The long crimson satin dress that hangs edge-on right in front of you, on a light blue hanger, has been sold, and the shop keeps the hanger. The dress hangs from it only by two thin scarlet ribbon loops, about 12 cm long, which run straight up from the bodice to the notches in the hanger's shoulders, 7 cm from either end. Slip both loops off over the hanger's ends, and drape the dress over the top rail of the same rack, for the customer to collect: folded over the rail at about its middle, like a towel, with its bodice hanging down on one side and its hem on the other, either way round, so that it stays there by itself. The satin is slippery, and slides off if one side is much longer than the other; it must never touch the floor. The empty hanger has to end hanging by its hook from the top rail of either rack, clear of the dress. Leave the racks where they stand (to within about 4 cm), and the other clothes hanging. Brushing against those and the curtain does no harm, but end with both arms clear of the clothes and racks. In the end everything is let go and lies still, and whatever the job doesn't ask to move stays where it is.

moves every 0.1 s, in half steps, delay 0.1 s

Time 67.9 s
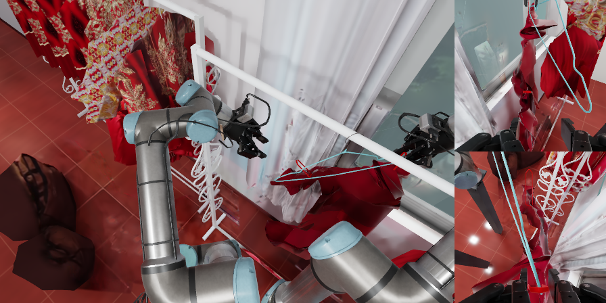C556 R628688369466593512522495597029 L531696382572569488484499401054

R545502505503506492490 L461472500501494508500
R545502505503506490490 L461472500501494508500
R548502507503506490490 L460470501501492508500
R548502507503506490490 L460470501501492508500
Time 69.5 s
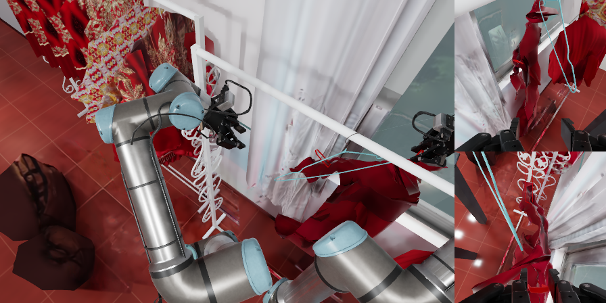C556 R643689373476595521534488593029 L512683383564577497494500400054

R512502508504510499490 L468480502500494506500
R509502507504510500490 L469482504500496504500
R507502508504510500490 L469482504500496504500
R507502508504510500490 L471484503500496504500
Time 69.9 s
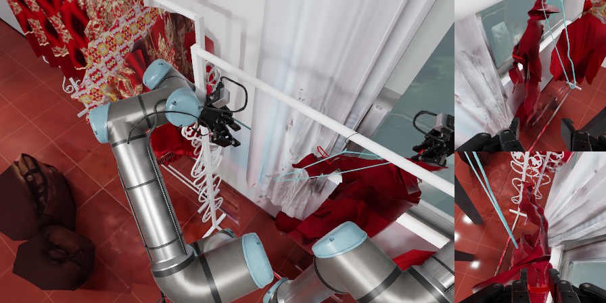C556 R644690374477595523538487592029 L508681383563578498497500400054

R507502506504510500490 L473486502
R507502506502510499490 L475486503500496504500
R506502504502508499490 L479488502
R504502505502508499490 L481488501
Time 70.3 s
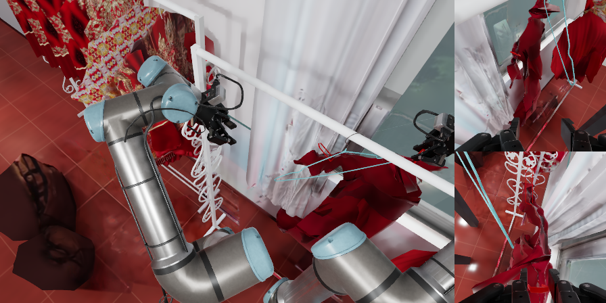C556 R645690374478594526541485590029 L505679384561579499498500400054

R504502505502506499490 L483490500500498504500
R504502505503506501490 L484492502
R504502505 L486492502
R503502503 L486494502
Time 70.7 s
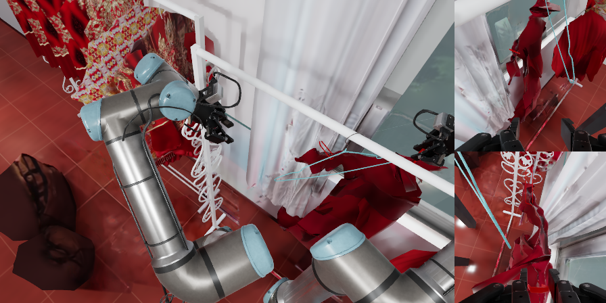C556 R645690375479594527544485589029 L503678384560580500499500400054

R503502503502504499490 L487494501
R503500503 L489494500499498503500
R503500501 L490494502
R503500501502504499490 L492494501
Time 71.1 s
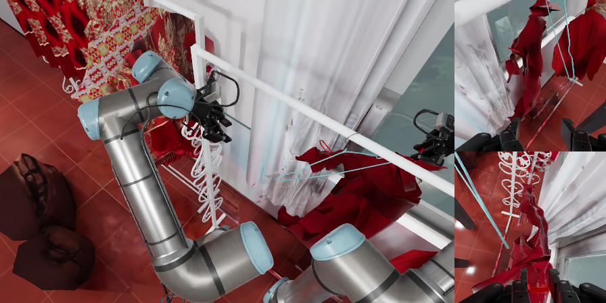C556 R645691375479594528545484588029 L502677384560580500499500400054

L492496501
R503500501 L492496501
L492496501
R501500502500502500490 L492496501
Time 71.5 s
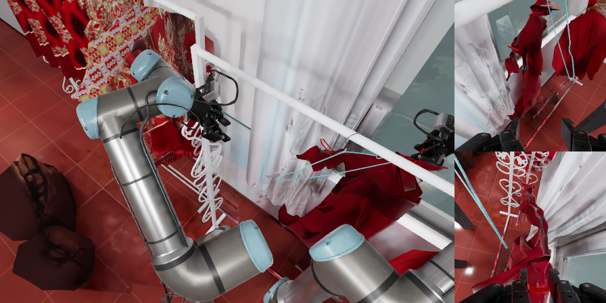C556 R646690376480594529546483587029 L501676384559581500500500400054

R501502502 L491496499501498502500
R501502502500502500490 L491496499
L491496499
R501502502503502501490 L491496499
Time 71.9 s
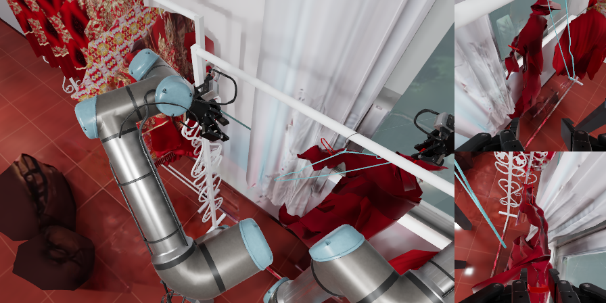C556 R646691376480594529547483586029 L500676385559581500501500400054

L494496500
L496498500
hold
hold
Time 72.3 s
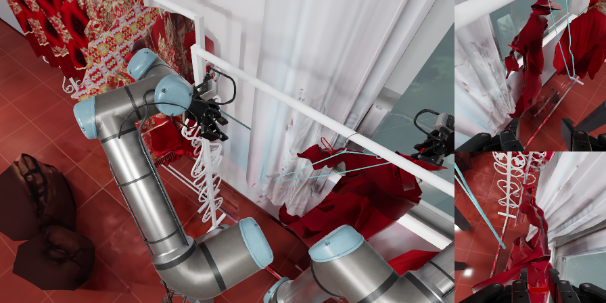C556 R646691376480593530548483586029 L499675384559581501501500400054

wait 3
R490498508500502500490 L490494502499498503500
R483498516500504500490 L480488504500496504500
R473498524500506500490 L470482506499496507500
R466498529500506500490 L464478506499494507500
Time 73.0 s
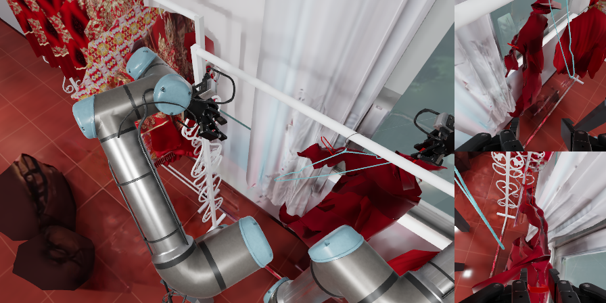C556 R646691377480593531549482585029 L498675385558582501502500400054

R463498532500508500490 L462474507499494507500
R461498533500508500490 L460474508499494507500
R460498534500508500490 L460474508499494507500
R460498534500508500490 L457474506499494507500
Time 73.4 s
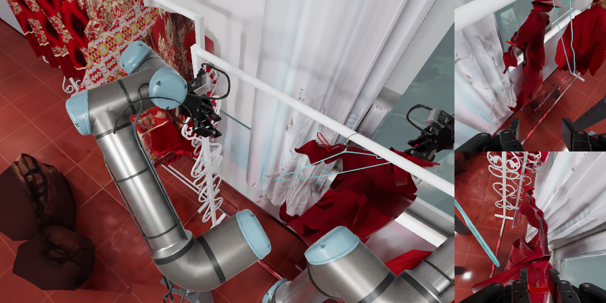C556 R642690380481593531552482584029 L494672385555583502504499400054

R467498526 L467480505500496506500
R467498526 L465482505500496504500
R467498526500504500490 L465484505
R464498529500506500490 L462484507501496502500
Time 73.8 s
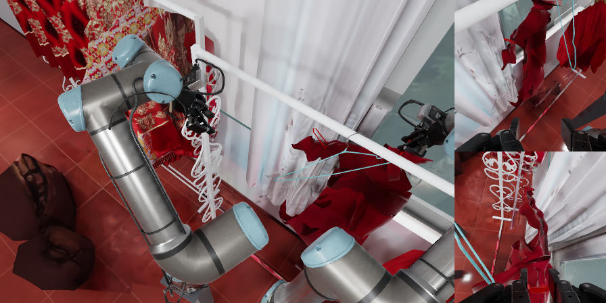C556 R637690384482593532554482582029 L489669386553585503506499400054

R463498532500506500490 L458484508501496502500
R461496533502508499490 L456484509501496504500
R461496533503508501490 L456484509500496504500
R461496533503508501490 L454484510500496504500
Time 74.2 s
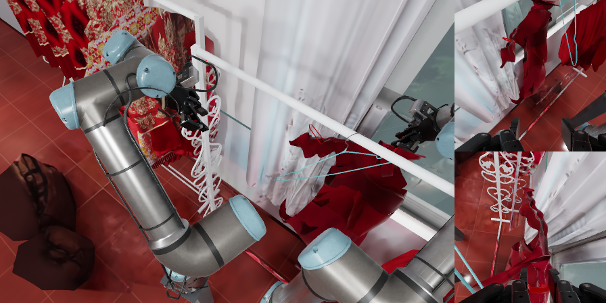C556 R633690388483593533556482581029 L483667387552585504508500400054

R460498534501508502490 L454484508
R467498526 L464486506
R467498526 L464488506501496502500
R467496526500504500490 L463490509
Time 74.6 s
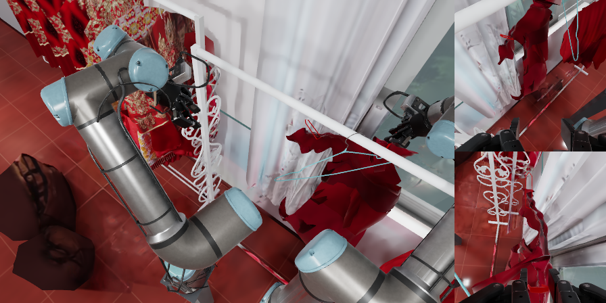C556 R629689391483593534559482579029 L479665388551586504509499400054

R466496529 L459490510
R465496531503504501490 L457492511
R463494532 L454492510500496500500
R462494535503504501490 L452492510
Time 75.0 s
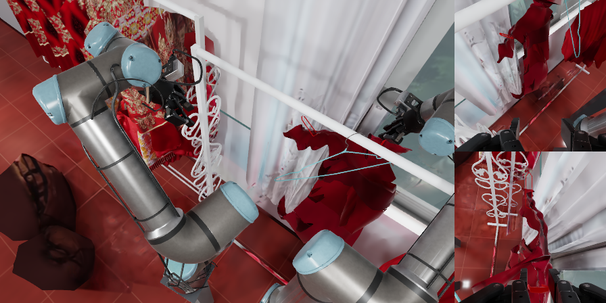C556 R625689394484592534560482578029 L474664389550586505510500401054

R460496534501504502490 L452492510
R460496535501506502490 L452490510
R468496528 L463492509
R470494527 L463492509500498500500
